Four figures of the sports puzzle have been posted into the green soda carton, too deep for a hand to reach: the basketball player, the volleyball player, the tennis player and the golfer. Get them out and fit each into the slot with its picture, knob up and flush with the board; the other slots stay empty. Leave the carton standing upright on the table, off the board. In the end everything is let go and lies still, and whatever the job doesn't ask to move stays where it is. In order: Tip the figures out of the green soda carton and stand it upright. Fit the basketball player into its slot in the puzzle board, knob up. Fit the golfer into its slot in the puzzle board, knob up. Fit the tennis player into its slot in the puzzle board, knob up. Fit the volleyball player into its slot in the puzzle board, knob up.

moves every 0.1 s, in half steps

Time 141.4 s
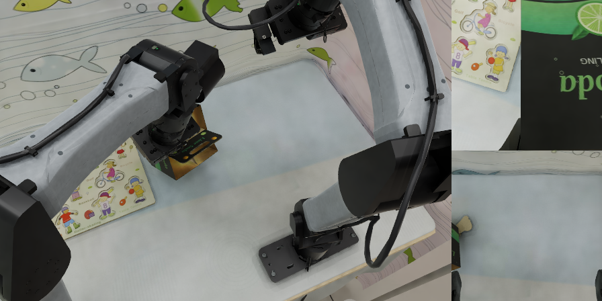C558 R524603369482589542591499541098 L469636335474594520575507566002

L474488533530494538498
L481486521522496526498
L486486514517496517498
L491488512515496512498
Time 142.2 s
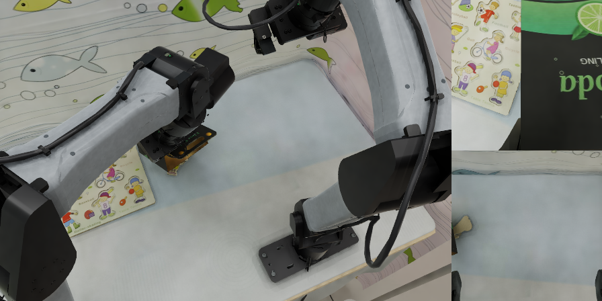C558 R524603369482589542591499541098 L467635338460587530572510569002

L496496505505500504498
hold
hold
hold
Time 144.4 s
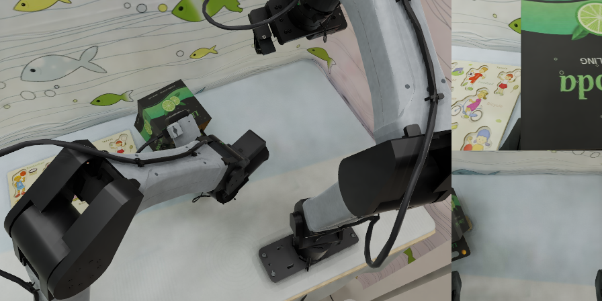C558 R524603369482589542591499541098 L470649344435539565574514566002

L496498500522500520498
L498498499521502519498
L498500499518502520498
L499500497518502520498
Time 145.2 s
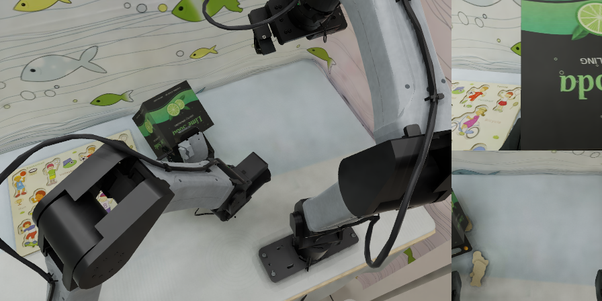C558 R524603369482589542591499541098 L470652343432515572573513567002

L498496499507500509498
L498498499503500508498
L499500497502500507498
hold
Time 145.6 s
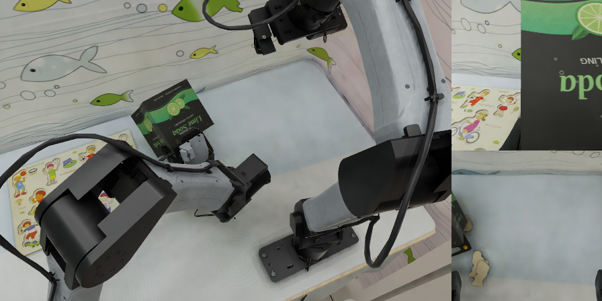C558 R524603369482589542591499541098 L470651343432511572573513567002

hold
hold
hold
hold
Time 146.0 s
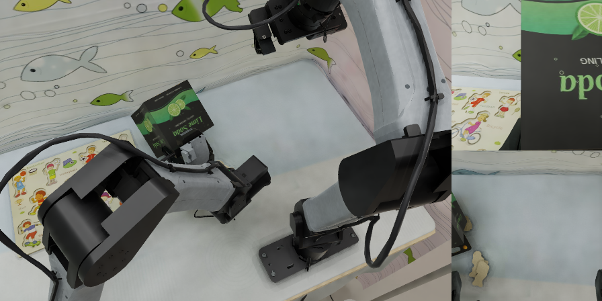C558 R524603369482589542591499541098 L470651343432510572573514567002

hold
hold
hold
hold
L501492503496500494498
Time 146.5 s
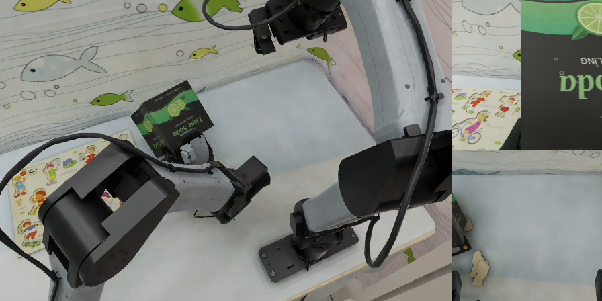C558 R524603369482589542591499541098 L470651343432510572573514567002

L499484502492500488498
L498470499479496472498
L498454495470494456498
L502450490469488432498
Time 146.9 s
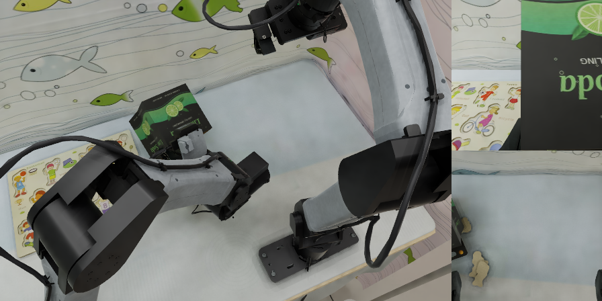C558 R524603369482589542591499541098 L469648341432524569573522565002

L499460480462482421498
L495472470455480418498
L497476463454480415498
L506470440458486410498
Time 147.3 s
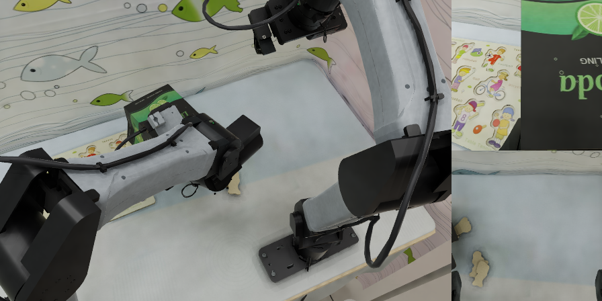C558 R524603369482589542591499541098 L467643337437556554572515568002

L515460422465488409498
L522454405470492407498
L527456397472494406498
L527466388470494407498
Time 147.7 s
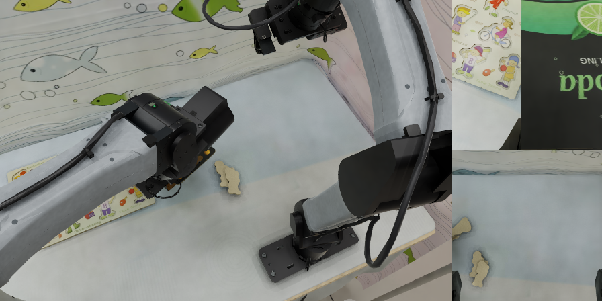C558 R524603369482589542591499541098 L467634325465584541570494571002

L525478381467496410498
L530492379466496412498
L533496378466498412498
L536504375467498410498
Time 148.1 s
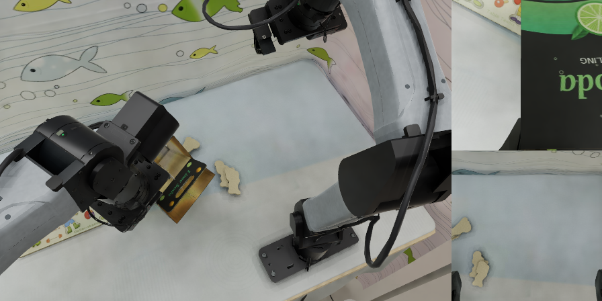C558 R524603369482589542591499541098 L466632305506596526560476577002

L538506375467498410498
L544514376467500408498
L552516379470502407498
L552520389469502415498
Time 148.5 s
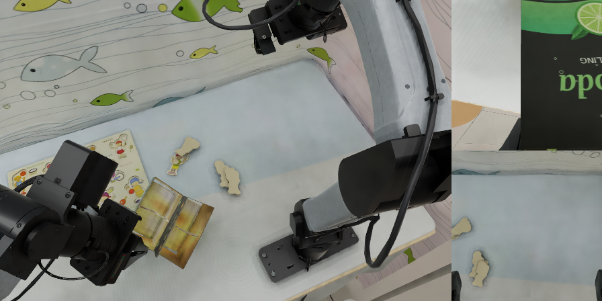C558 R524603369482589542591499541098 L467638286542590513544467584002

L552518404469502421498
L545518440464502445498
L538518468460504465498
L531516486460504480498
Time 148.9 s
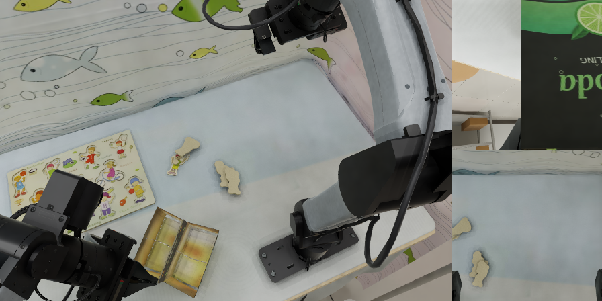C558 R524603369482589542591499541098 L470644278558581497536478591002

L523520492464502488498
L517518494469500490498
L515516495473500492498
L514508497480500490498
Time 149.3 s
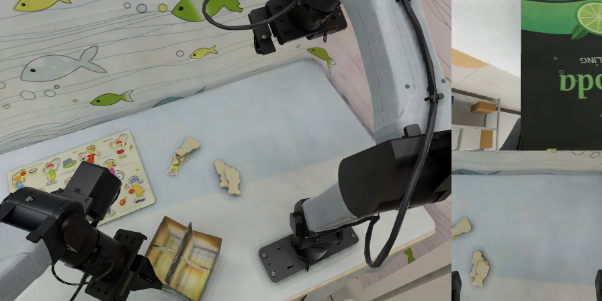C558 R524603369482589542591499541098 L471649277556581481536497593002

L513502499487498489498
L511498500494500489498
L509496499497498490498
L509494499500498489498
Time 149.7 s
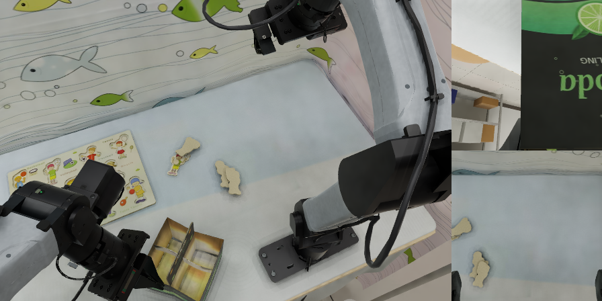C558 R524603369482589542591499541098 L472650277556580478537500593002

L508494501499498491498
L509496499497498490498
L508496501499498491498
L507496498499498491498
L505496498498500493498
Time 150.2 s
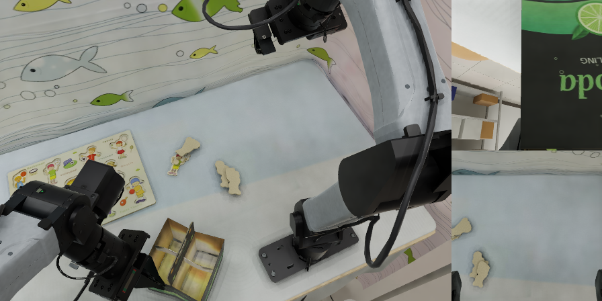C558 R524603369482589542591499541098 L472650277558578477536500593002

L504496500
L504496501
hold
hold
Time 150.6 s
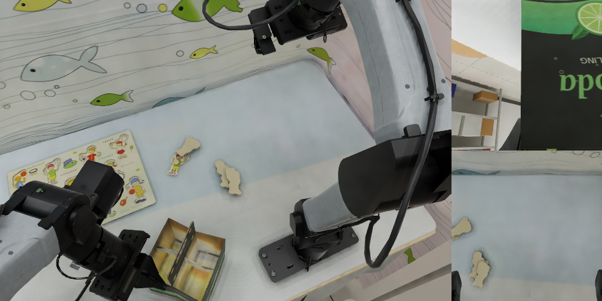C558 R524603369482589542591499541098 L472650277559577477536500593002

hold
hold
hold
L500500500500500500514
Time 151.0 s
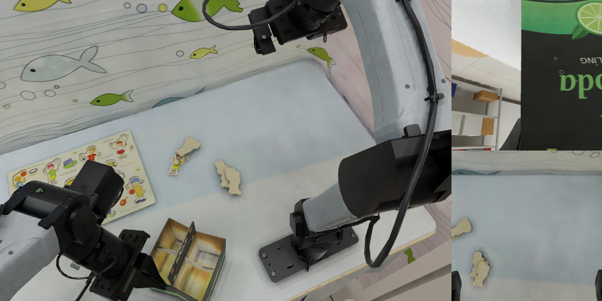C558 R524603369482589542591499541098 L473650277560577477536500593003

hold
hold
L500500500502498501491
L500500500502498501491
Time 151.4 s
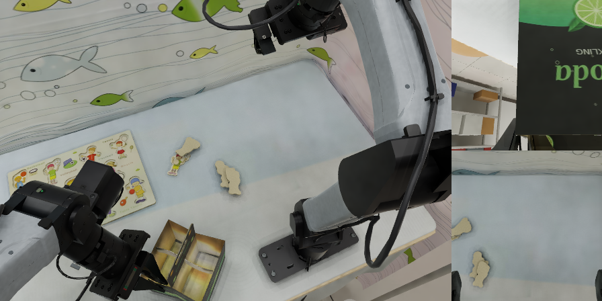C558 R524603369482589542591499541098 L473650277560577477536500593005

hold
hold
hold
hold
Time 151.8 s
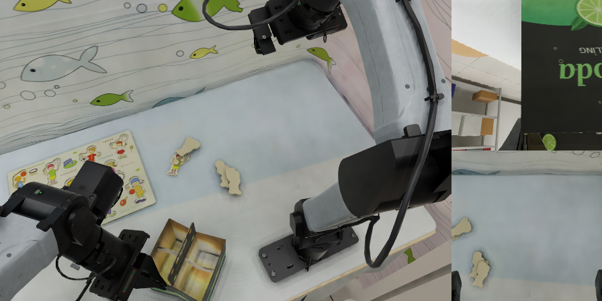C558 R524603369482589542591499541098 L473650277560577478536499593002

L498500499499500502507
L498498499499500502507
L497490501499500502508
L497482503500502500505
